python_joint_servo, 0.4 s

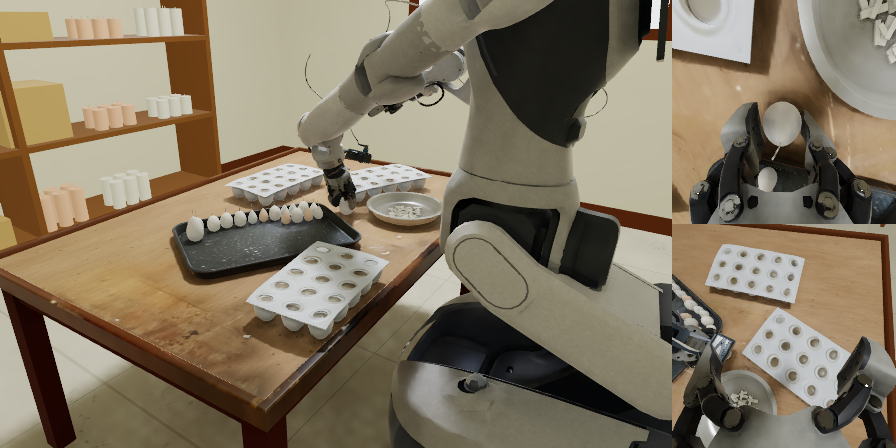R joints -99 -78 94 -128 -76 -4 64, 462 -238 250, 83 13 -54, 16 -99 0, 126. L joints 33 -109 9 -7 71 -55 6, 446 -64 27, -9 -41 -91, -97 24 -1, 39. Camera -212 1019 509, 50 -77 -39, -84 -54 0
right.servo_j([-1.722, -1.354, 1.634, -2.227, -1.326, -0.067, 1.120])
right.gripper.move(0.126)
left.servo_j([0.576, -1.902, 0.166, -0.119, 1.242, -0.964, 0.111])
left.gripper.move(0.039)

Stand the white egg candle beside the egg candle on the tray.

left.servo_j([0.472, -1.529, 0.019, -0.779, 0.899, -0.931, -0.413])
left.gripper.move(0.033)
